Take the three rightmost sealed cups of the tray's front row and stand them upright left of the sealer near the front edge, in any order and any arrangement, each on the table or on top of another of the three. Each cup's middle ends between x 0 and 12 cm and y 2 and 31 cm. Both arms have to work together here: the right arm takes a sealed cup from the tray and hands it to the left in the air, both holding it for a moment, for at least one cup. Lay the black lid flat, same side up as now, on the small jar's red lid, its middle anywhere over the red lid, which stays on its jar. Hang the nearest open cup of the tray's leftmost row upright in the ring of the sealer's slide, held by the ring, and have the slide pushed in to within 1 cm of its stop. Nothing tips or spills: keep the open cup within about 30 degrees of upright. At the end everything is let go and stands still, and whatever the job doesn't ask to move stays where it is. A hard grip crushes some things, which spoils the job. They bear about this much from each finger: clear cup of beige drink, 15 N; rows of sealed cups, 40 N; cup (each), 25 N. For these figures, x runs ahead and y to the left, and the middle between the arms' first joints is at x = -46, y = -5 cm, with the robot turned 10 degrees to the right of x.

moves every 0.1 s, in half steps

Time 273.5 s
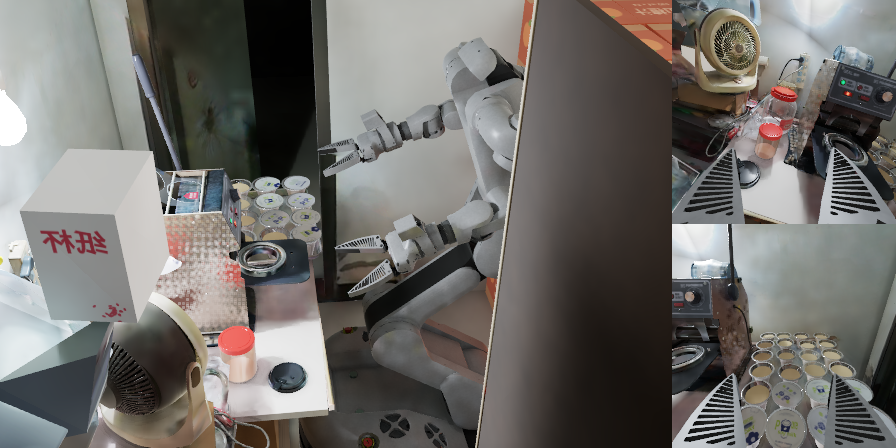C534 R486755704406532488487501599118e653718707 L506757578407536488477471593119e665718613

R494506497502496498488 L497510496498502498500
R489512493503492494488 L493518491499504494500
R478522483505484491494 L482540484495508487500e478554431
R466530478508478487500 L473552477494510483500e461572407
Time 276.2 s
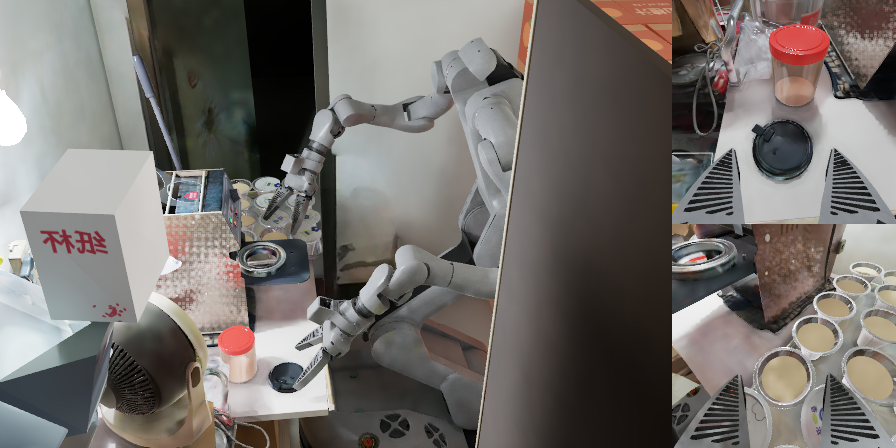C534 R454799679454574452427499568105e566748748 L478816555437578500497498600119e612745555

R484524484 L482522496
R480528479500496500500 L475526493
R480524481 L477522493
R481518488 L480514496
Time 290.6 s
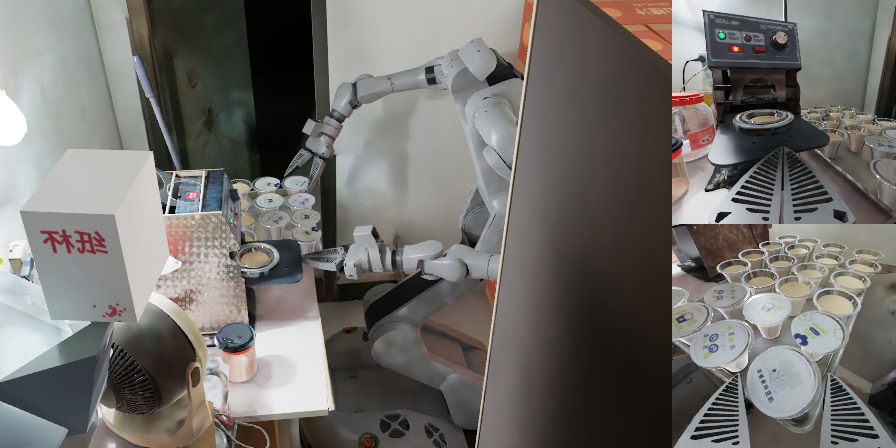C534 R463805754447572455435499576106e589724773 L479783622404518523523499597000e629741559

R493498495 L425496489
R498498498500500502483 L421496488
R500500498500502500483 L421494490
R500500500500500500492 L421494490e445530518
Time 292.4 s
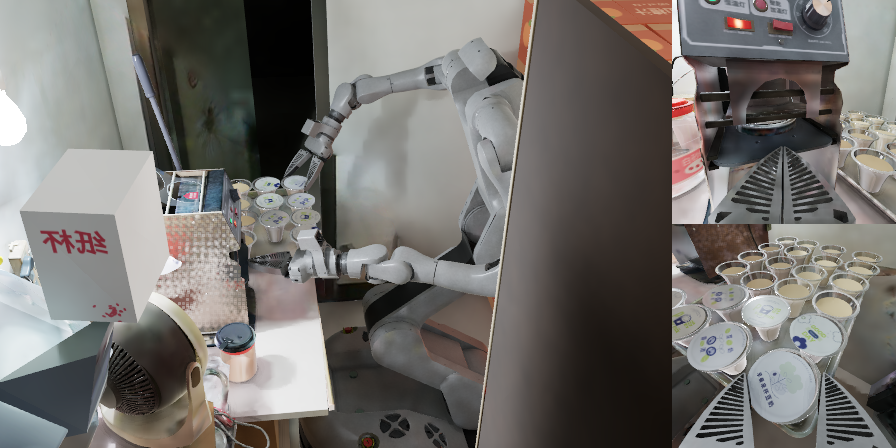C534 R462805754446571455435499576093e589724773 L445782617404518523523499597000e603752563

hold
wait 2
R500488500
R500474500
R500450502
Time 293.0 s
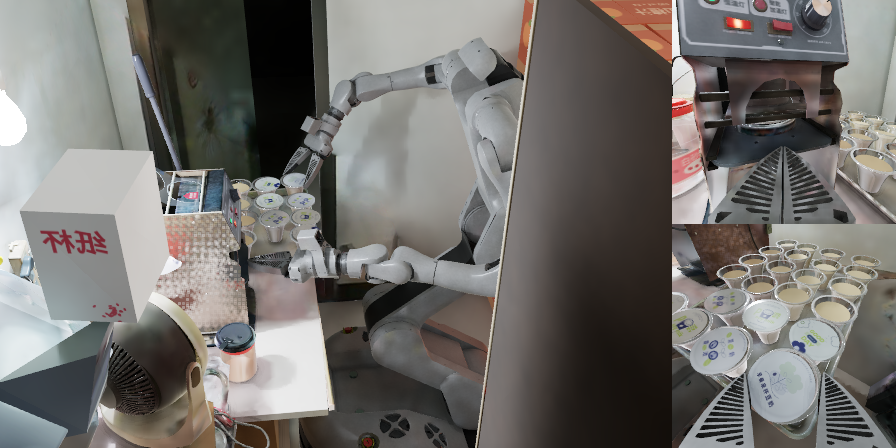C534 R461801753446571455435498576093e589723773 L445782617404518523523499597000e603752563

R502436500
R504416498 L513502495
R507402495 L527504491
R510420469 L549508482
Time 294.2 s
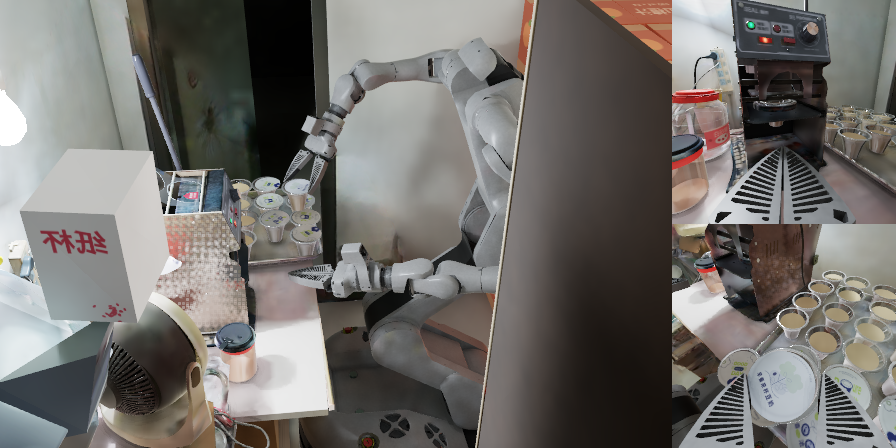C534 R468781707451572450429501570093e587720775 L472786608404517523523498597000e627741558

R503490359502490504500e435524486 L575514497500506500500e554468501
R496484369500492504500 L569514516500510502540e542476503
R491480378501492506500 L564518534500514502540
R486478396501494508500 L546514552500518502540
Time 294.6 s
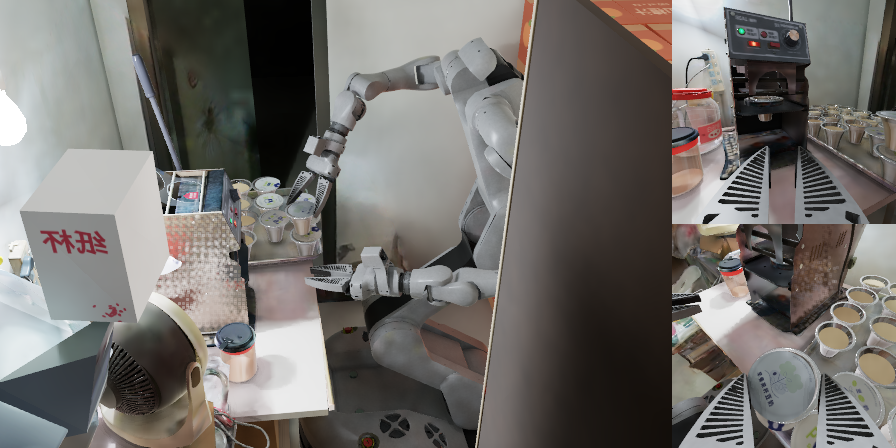C534 R472783679456573447424502565093e574724772 L485788611406516529529498596034e635736557

R483474405501496508500e427534467 L533510562500520502540
R484478399501496508500e421548450 L518506567502520504540
R488474386499494508500 L510504568502520504539
R485470389497494508500 L502502567499520506523
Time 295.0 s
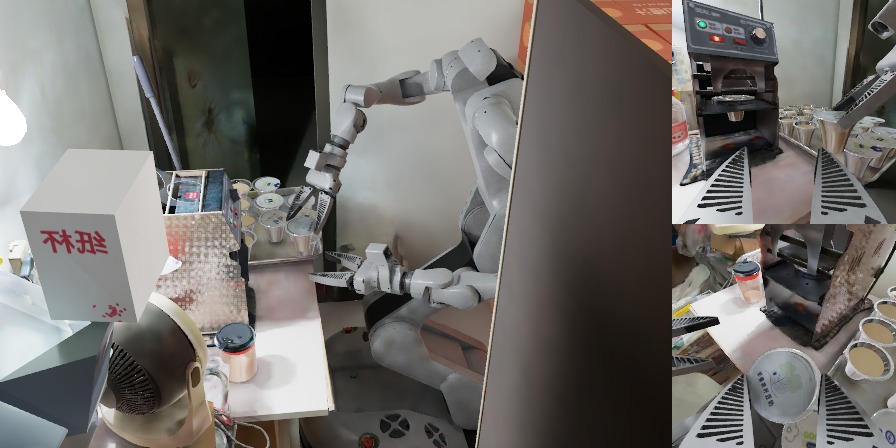C534 R474784658457573446422500562092e560733763 L490790624410514542542497591089e632737557

R489474392497494506500 L500500566499520506510
R489480422e443516455 L474498565500516504500
R490482448e458492483 L448498562498510504500
R480484485 L427498556e448548534
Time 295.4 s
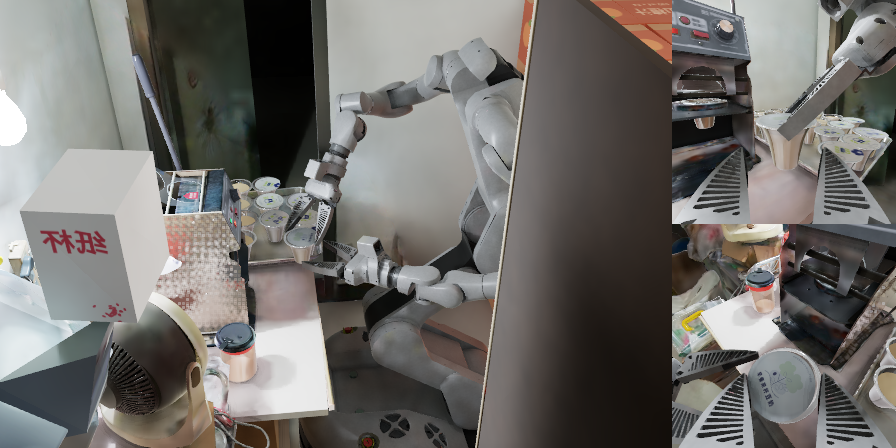C534 R474782642459572444420500560092e550738753 L487790638415511552552498585098e625742558

R486488496 L416496548e443548539
R492494501e490478517 L431496534
R494498501e489474523 L451496520
R485492506 L477500507
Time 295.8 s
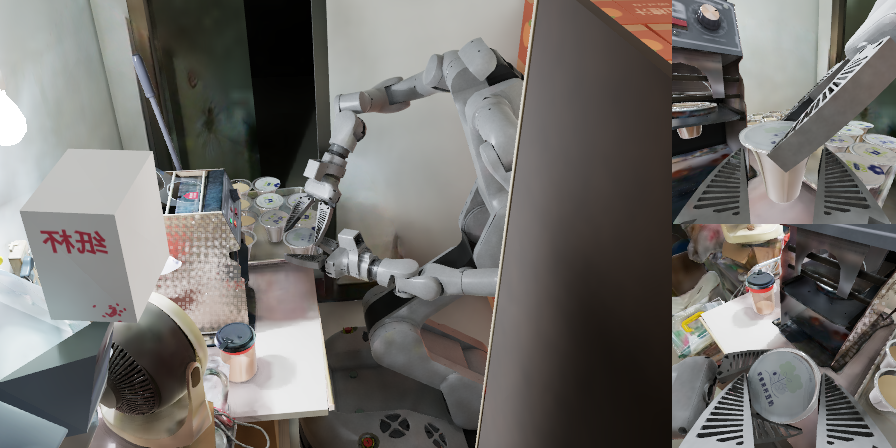C534 R473781641458571444420499560092e548735755 L474790645415511552553498585098e616749564

R489494505 L492500501
hold
hold
hold
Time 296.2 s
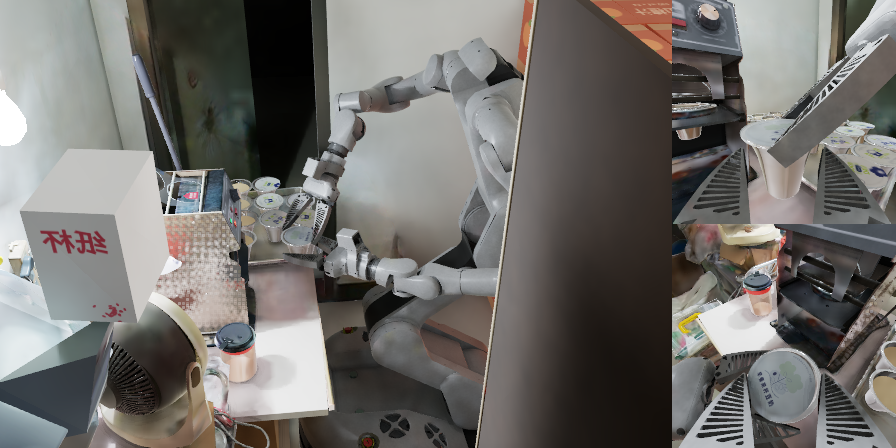C534 R472781642457571445420499560092e547735756 L473790646415511552553498585098e615750564

hold
hold
hold
hold
hold
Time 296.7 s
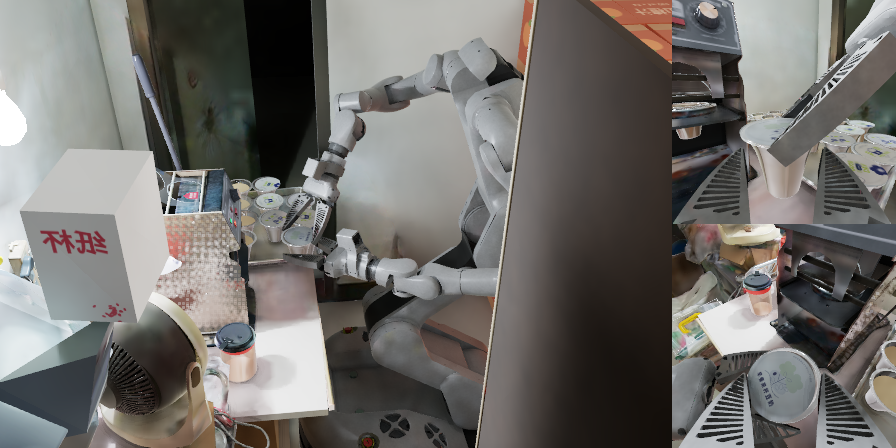C534 R472781642457571445420499560092e547735756 L473790646416511552553499585098e615750564

L500500500500500500462
L500500500500500500462
L500500500500500500480
hold
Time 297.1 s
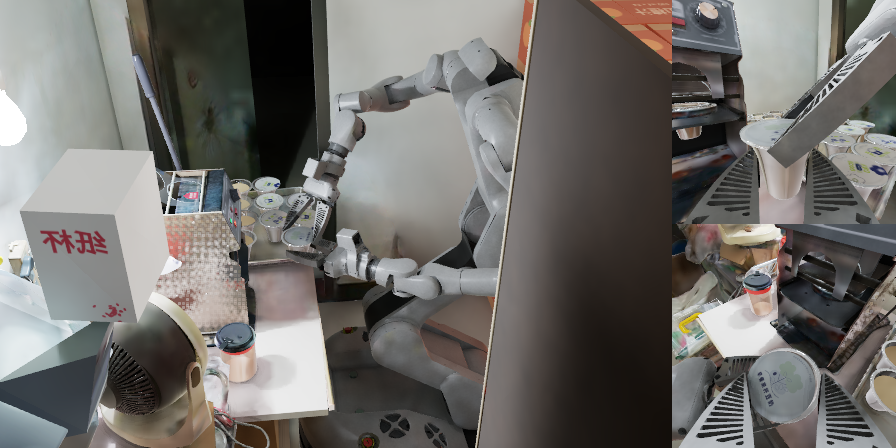C534 R473781642457571444420499560092e547735756 L473790645415511552552499585065e615750564

hold
hold
L500500500500500500506
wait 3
R500498500500498500515
R500498500500498500515
R500500500500500500510
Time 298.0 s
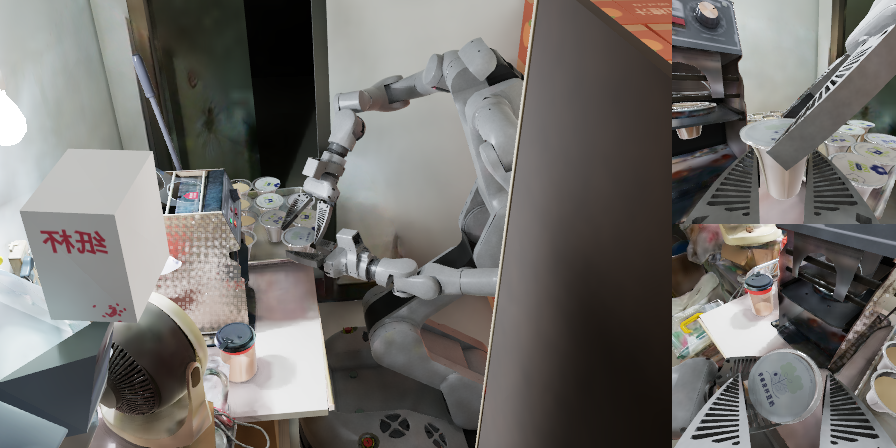C534 R473781642458571444420499560105e547734756 L473790645416511552552499585065e615750564

hold
hold
hold
hold
R505492507
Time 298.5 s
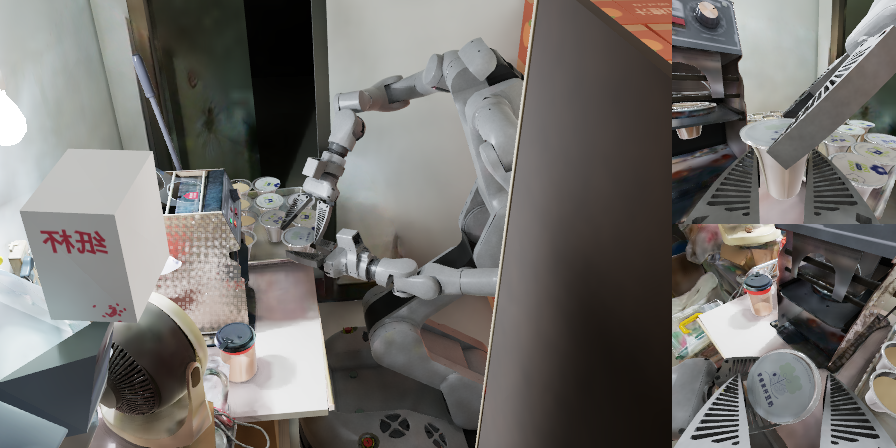C534 R472780642457571444420499560106e547734757 L473790645416511552552499585065e615750564

R510484513
R522468535 L501502488500498500500
R532456552e520432565 L501504476500496500500
R529474576e548412584 L505510444502490500500
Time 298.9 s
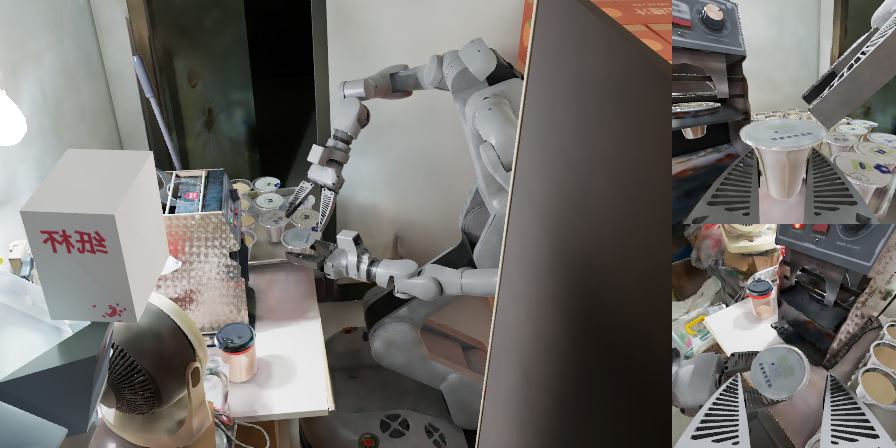C534 R476772649457570443420499560106e551726765 L473790642414511550551499586065e616749564

R519496595 L508516416502484498500
R519528607504502497500 L513524391500480498500
R523548610505502495500e609474535 L517528377500478498500
R530560616505502493500e623552501 L518532369500476498500
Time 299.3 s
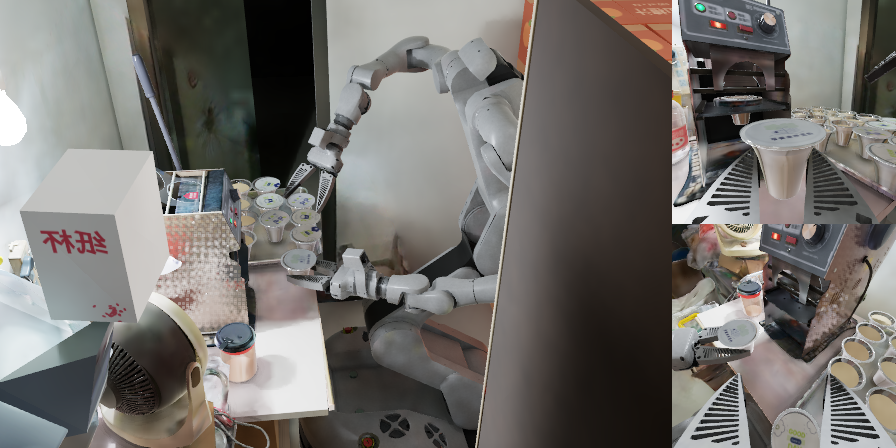C534 R473769666453568444420494560106e566711776 L475794620408511538538499593065e622746562

R536570631502506486500e636574490 L518530369500476498500
R538574648500508484500e638550491 L518530369500476500500e531492508
R533564641497508488500 L518530369502476500500e525496511
R523554640497506492500 L518530371502476498500
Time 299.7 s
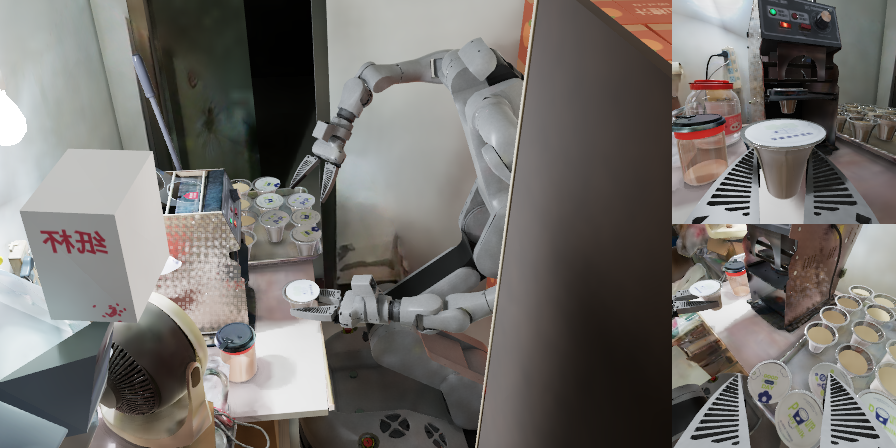C534 R476778694454570446422497563106e588720775 L477799593403511522522499598065e627744562

R517550643499506494500 L516526371502476498500
R512544647498506496500 L516526369502480500500
R511540644498506496500 L516528367500482500500
R503538623 L514528369500488500500
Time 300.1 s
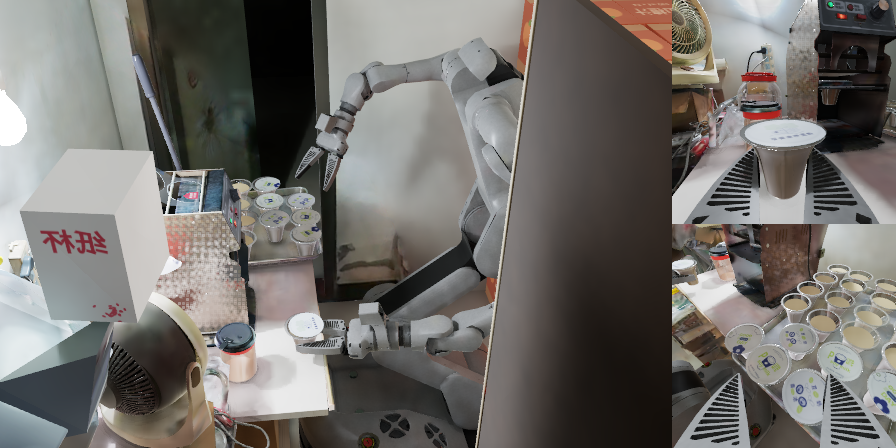C534 R477786722454571447424499565106e599719774 L480805567401512508508498600065e627743561

R496538602 L513526373
R481546556500502500500 L510520388
R474558519 L506516404e469506488
R468538498 L502514434e472510497
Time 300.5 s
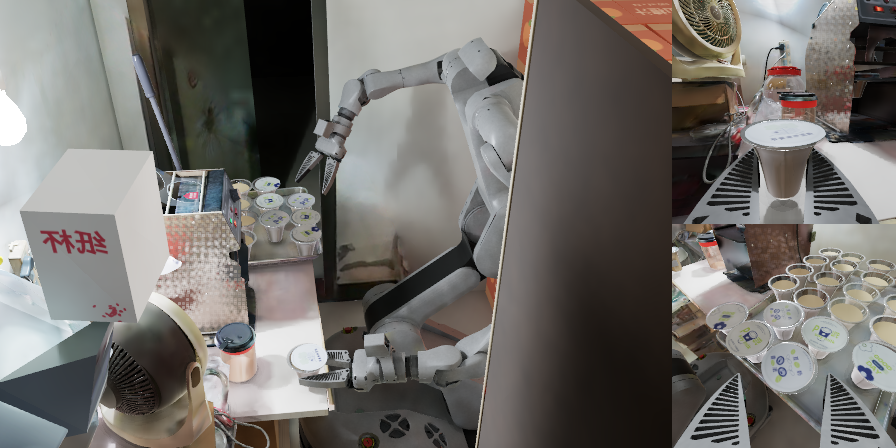C534 R475797731454572447425501566106e598720774 L483810547401512507507498600065e622743558

R468518494 L501516458
R481504494 L499518478
R488498497e497510496 L498518486
R494496497 L497508494
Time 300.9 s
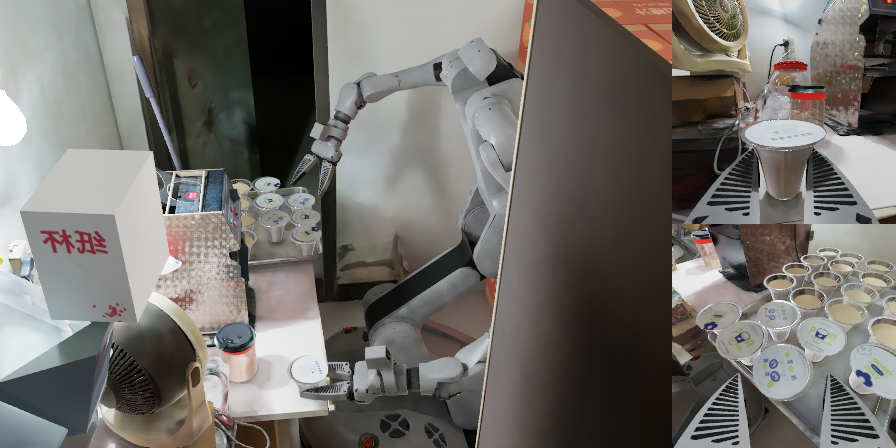C534 R472798731453571448425499566106e595721774 L483814542401512507507498600065e618745558

L496500498
hold
hold
hold
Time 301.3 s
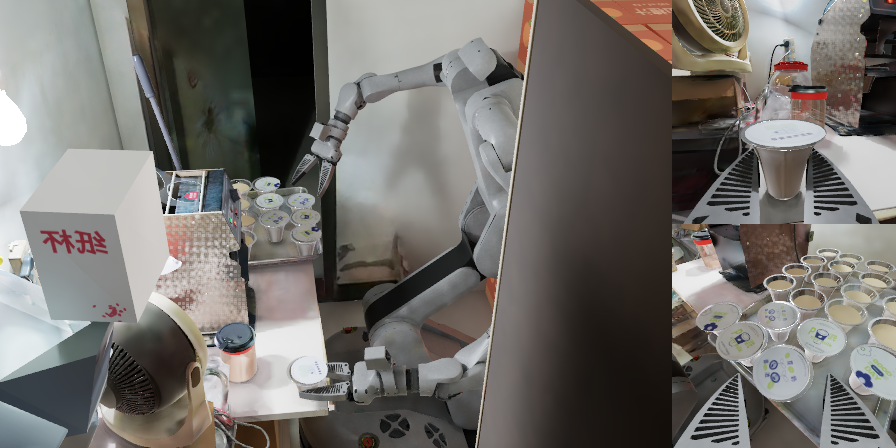C534 R472798731453571448425499566106e595722774 L483814542401512507507498600065e617745558

R495508493 L500498500500500500518
R491516489 L500498500500500500518
R482524486 L512498499500500500512
R476526481 L525498497
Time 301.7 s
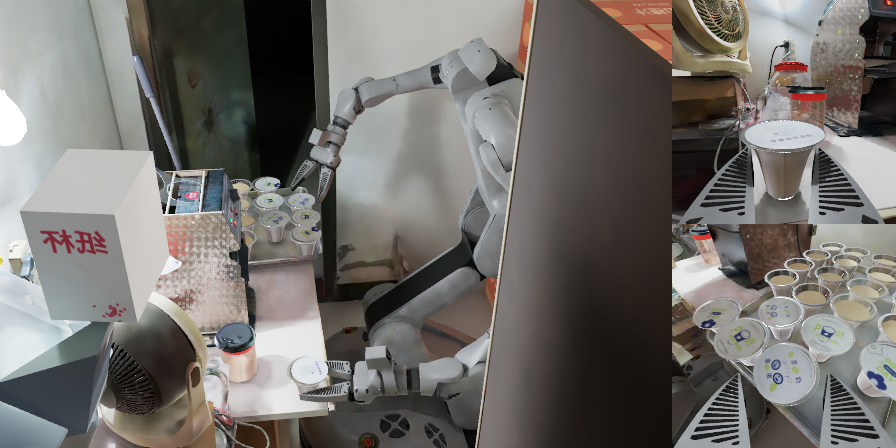C534 R471803728454572448425500566106e593723773 L484814542401512507507498600082e618745558

R474518483 L555494497
R476510485 L579492496
R483502492 L593496497
R490496497 L595496497
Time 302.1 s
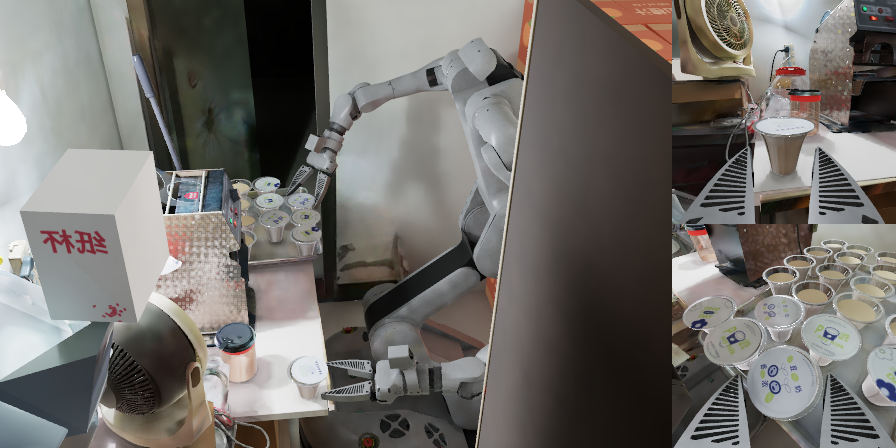C534 R468806726454572448425499566106e591724773 L498812541401511507507498600082e627742558

R494496499500502502484 L571498499
R496496500500502502484 L548500500
R498498500498502500492 L522498499
L508500499
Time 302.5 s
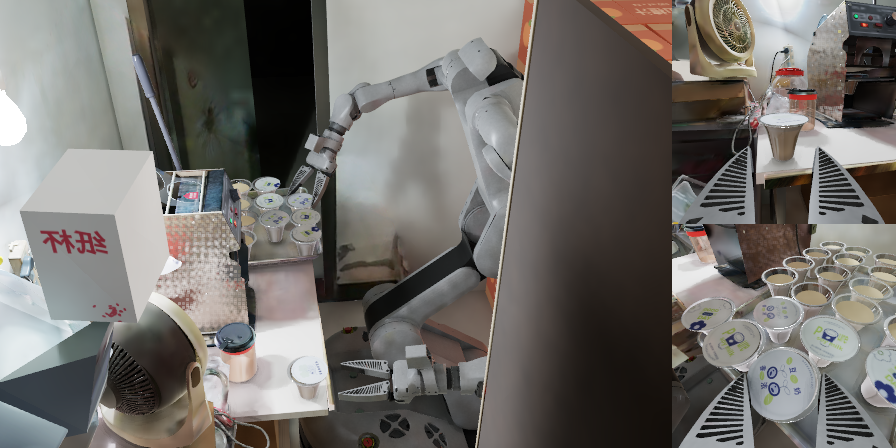C534 R468805726453571448425499566092e591724773 L506812541401512507507498600082e632739559

hold
hold
hold
R498486500
R498472500
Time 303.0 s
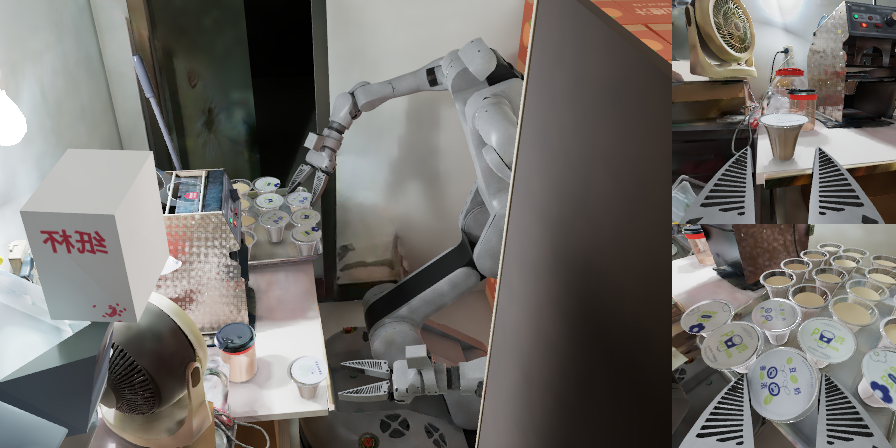C534 R467803726452571448426499567092e591723773 L506812541401512507507498600082e632739559

R502450498 L503496512
R508436497 L505494525
R511418491 L511490556500504500500
R514406488 L516486583500506500500
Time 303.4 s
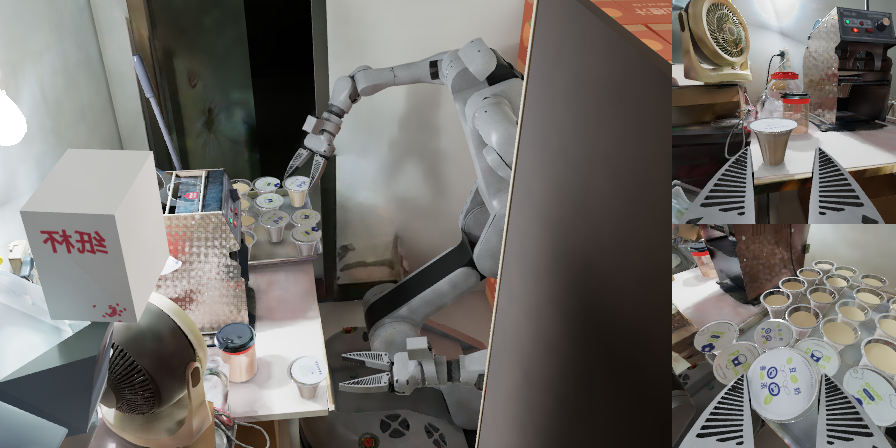C534 R466787726452571448426498567092e591720775 L507809548401510508508499600082e636738561

R515426461 L517482605500508498500
R516452437500496498500 L514478617500510498500
R512478401 L507478622500514498518
R505492374502496500500 L499478621502514498518
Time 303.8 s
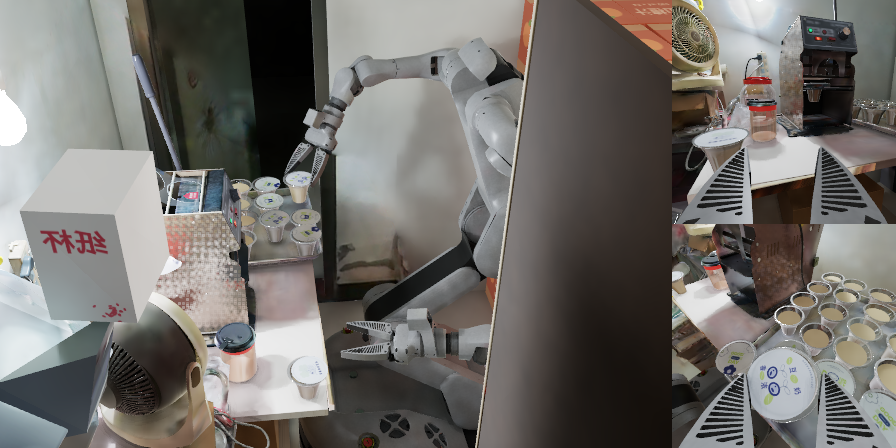C534 R469779711454571448425500566092e588719775 L508803571402511516516499599094e643735564

R509502356500494500500 L489478620502516498510
R503496357502492504500 L481478621500518498500
R498492365502494504500 L472478615500520500500e504508515
R495488373502494504500e418532478 L466476615500520500500e496514514
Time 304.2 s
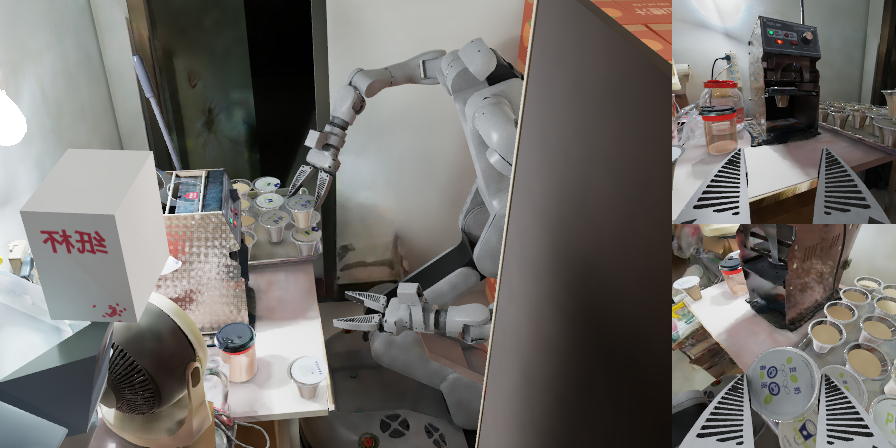C534 R472782685457572446423502564092e579720775 L505799592404511527527499596099e645734566

R487484392501496506500e421544468 L462474616500520500500
R480472397499496508500 L460474616500522500500
R482476397499496508500 L460474614498522500500
R485478387499496506500 L460474614498522500500
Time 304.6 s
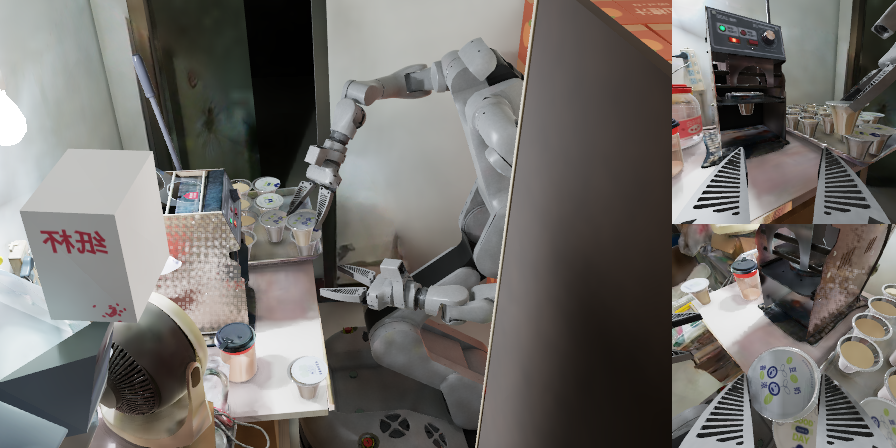C534 R474784662458573446421500561092e563731766 L498794618410511543543498590099e640738567

R486476385497496506500 L457474608500520500500
R485474387497496506500e425544424 L453476601500518502500
R490480418e443518453 L440484583498512502500e451542520
R486482450 L428490566498506502500e446546528
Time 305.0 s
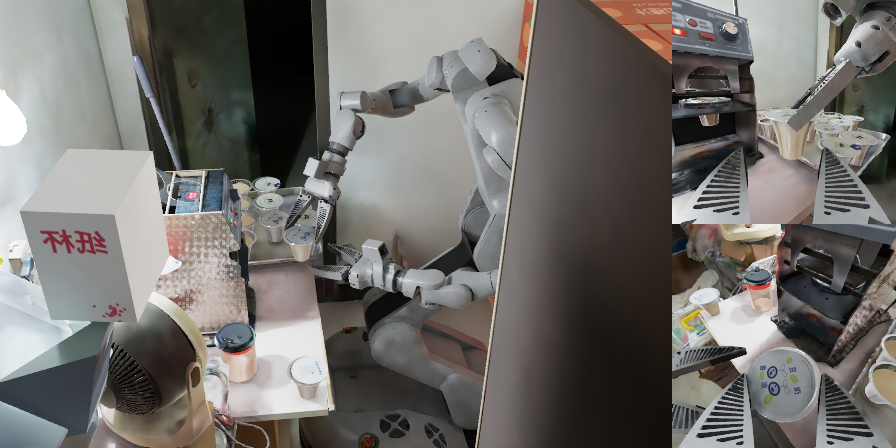C534 R473782644458572444420499560092e551738754 L488791636415511552552498585099e632745569

R489490478 L419490553
R499496490e486480514 L418496544
Re487470527 L436498530
R489494505 L457498519
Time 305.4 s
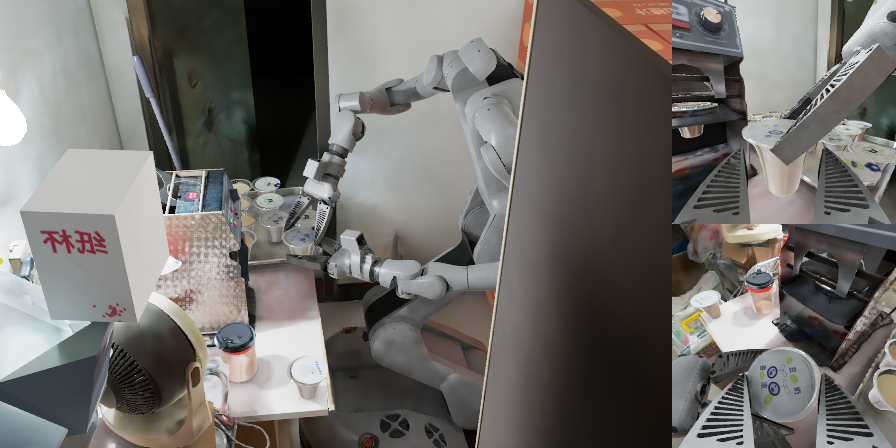C534 R473782642458572444420499560092e548736755 L475790645416511553553498585099e622751573

R492494503 L479502508
L492504503
L498504502
L500504502
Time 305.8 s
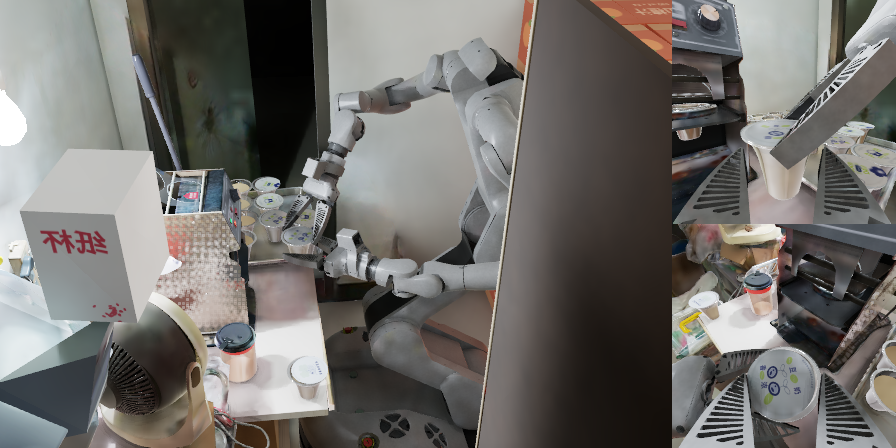C534 R473781642458571444420499560092e548736755 L473789645416511553553498585099e620752574

L500504500
L500504500
hold
hold
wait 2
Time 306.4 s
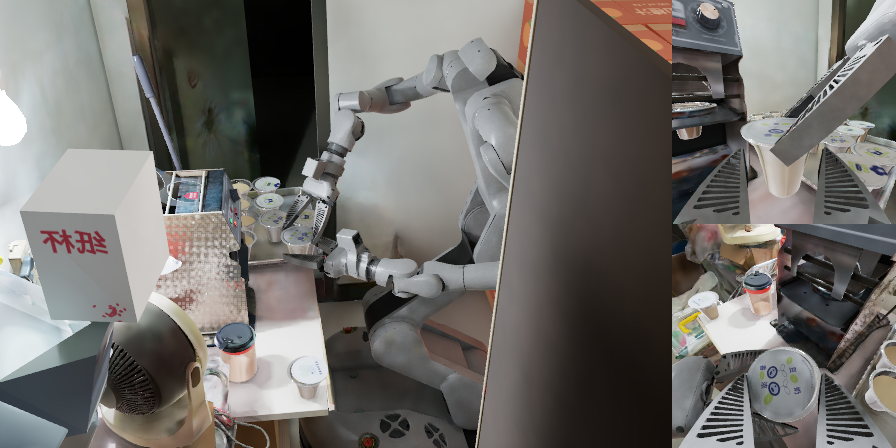C534 R472781642457571444420499560092e548736755 L473790645416511552553499585099e620752574

L500500500500500500462
L500500500500500500462
L500500500500500500480
hold
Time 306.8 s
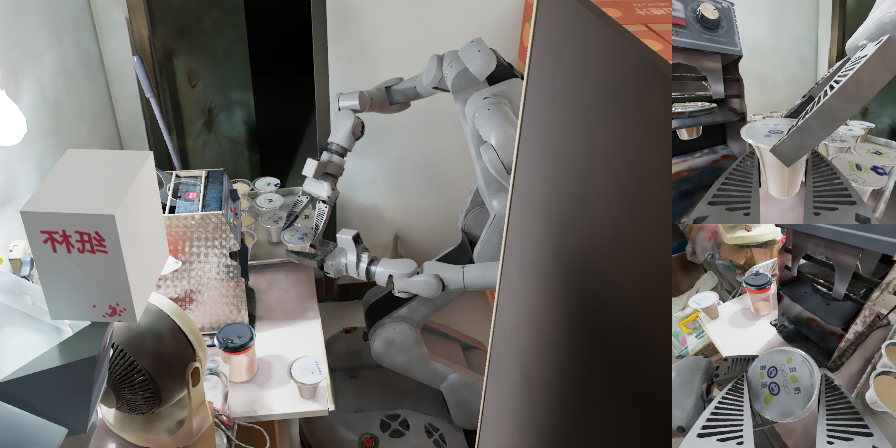C534 R472781642458571444420499560092e548736755 L473790645416511552553499585063e620752574

hold
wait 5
R500500500500500500515
R500500500500500500515
R500500500500500500510
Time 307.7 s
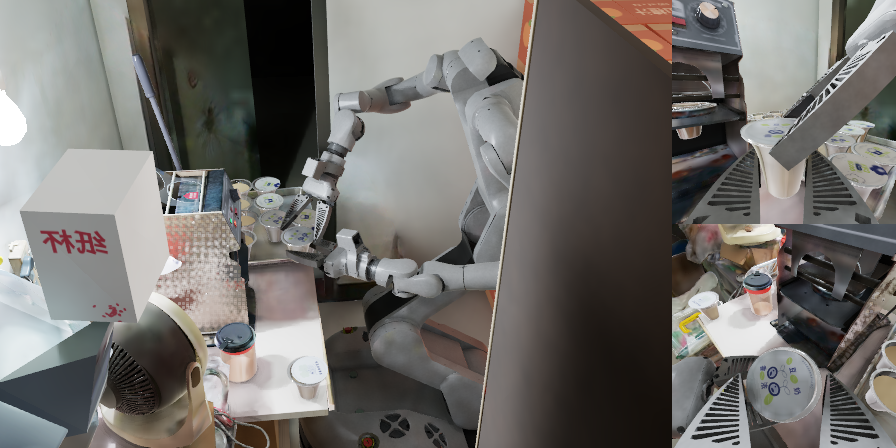C534 R472781642457571444420499560104e548736755 L473790645416511552553499585063e620752574

hold
hold
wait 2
R507490507
R512480516
